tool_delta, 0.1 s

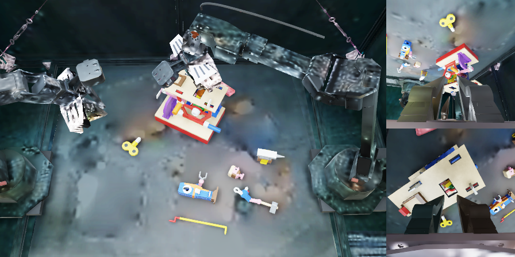R 23 756 515, 1 100 -1, 50 -1 -86, 20. L -213 726 419, 58 79 21, -36 2 93, 18. Camera 961, 1 89 45, 100 -1 0

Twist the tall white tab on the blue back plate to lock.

R502483494501499522501 L500500500500500500499
